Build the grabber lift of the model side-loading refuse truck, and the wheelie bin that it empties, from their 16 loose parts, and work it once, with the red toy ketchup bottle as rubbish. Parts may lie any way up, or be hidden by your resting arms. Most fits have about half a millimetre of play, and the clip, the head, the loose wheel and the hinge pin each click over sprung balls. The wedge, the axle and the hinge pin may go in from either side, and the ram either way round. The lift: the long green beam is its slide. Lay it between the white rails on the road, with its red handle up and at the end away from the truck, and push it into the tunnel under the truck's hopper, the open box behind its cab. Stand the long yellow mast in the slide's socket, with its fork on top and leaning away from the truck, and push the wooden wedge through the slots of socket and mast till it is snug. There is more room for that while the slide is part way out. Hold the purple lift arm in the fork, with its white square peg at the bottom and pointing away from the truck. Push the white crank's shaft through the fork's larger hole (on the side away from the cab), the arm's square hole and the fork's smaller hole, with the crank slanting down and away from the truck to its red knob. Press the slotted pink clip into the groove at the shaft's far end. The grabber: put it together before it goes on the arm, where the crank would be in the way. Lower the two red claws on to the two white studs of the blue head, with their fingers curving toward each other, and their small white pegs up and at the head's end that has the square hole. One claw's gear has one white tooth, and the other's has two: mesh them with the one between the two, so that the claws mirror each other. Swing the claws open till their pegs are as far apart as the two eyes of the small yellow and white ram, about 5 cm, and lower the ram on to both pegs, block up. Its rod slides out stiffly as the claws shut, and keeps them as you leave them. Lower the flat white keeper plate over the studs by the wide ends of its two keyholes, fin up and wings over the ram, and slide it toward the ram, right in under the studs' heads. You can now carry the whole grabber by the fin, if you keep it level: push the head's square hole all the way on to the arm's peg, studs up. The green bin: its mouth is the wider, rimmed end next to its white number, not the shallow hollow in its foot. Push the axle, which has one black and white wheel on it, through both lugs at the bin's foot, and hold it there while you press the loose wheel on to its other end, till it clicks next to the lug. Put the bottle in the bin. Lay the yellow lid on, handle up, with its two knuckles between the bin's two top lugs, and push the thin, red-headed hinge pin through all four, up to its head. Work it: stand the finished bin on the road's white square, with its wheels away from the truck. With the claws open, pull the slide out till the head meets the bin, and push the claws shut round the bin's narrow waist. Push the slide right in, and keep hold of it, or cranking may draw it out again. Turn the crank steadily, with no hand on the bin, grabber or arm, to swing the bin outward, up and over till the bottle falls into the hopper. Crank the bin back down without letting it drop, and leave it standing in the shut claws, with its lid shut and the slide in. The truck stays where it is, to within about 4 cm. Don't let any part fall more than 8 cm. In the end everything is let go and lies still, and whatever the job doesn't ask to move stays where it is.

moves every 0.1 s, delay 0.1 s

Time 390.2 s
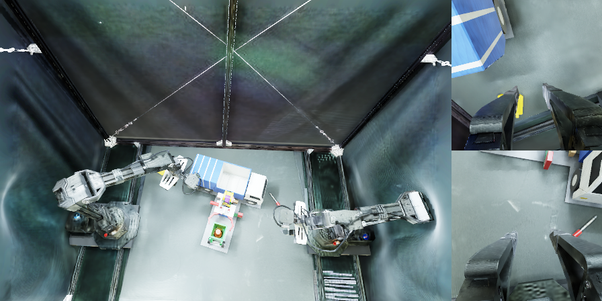C564 R564770299452587506512500599036 L452788356504600504453506412028

L478511522500502501500
L472514528500503501500
L479511520
L479514518
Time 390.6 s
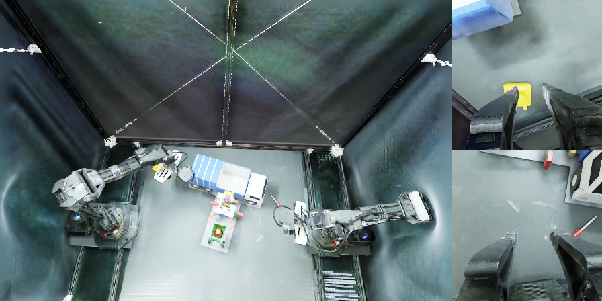C564 R564770299452587506512500599036 L445790364505600506450507414028

L477517521499502501500
L474519525499502501500
L479516518
L483515513498501502500
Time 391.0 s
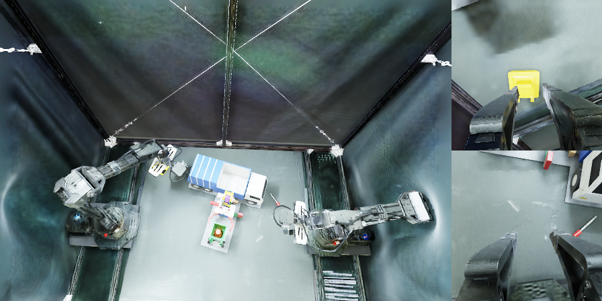C564 R564770299452587506512500599036 L438794372505600506448508415028

L485516510498501502500
L486516510
L487514509
L490512506
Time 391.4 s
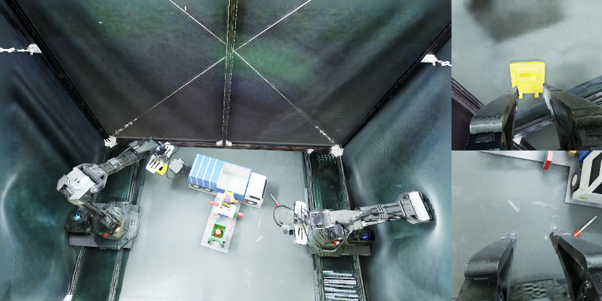C564 R564770299452587506512500599036 L435798376505600506447507416028

L491511504498501501500
L491511503
L491511503
L492510502
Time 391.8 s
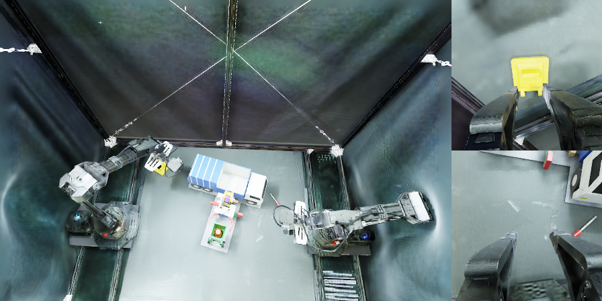C564 R564770299452587506512500599036 L433800378505600506445507417028

L492510501
L494508500
L495506499
L496505498
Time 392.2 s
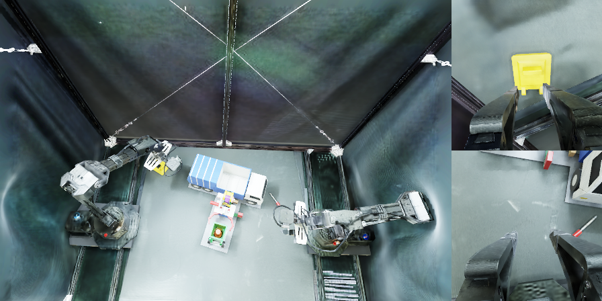C564 R564770299452587506512500599036 L432801379505600505446507416028

L497505497
L497505497
L497505497
L497504498
L498502499
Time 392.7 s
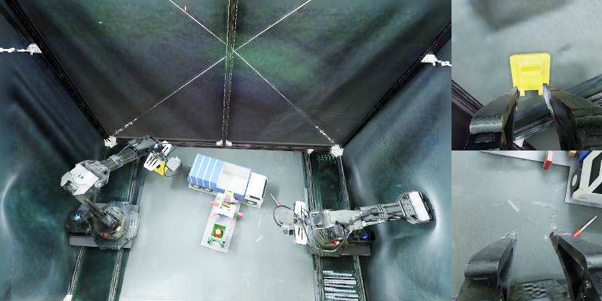C564 R564770299452587506512500599036 L431802379504600504446506416028

hold
hold
hold
L500500499500500500518
L500500500500500500518
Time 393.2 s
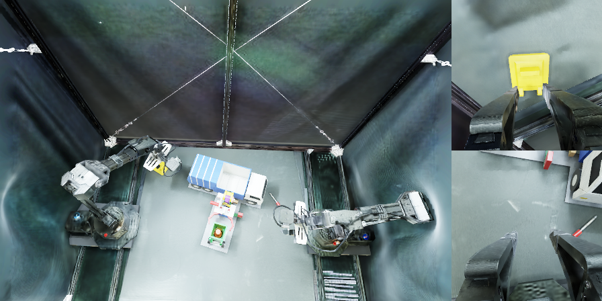C564 R564770299452587506512500599036 L431802379504600504446506416040

L500500500500500500510
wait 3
L500503500
L501506499501499501500
L500513498
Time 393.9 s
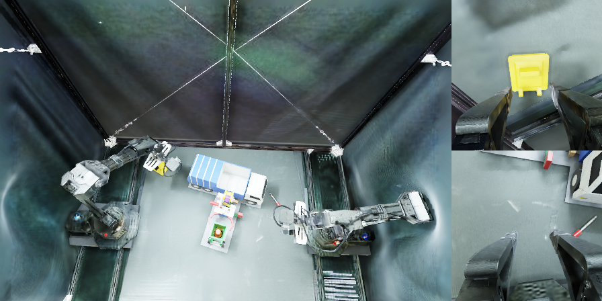C564 R564770299452587506512500599036 L431803379504600504446506416045

L501517498
L502517499
L502511499
L502509499
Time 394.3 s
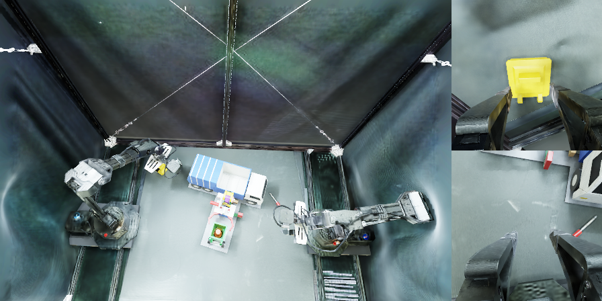C564 R564770299452587506512500599036 L431808379503600505447506416045

L502509499
L501510498
L501510498
L501509499
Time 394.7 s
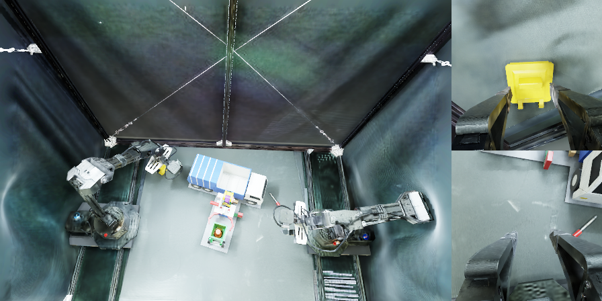C564 R564770299452587506512500599036 L431811379503600505447506416045

L501509499
L501506499
L501504498
L501502499
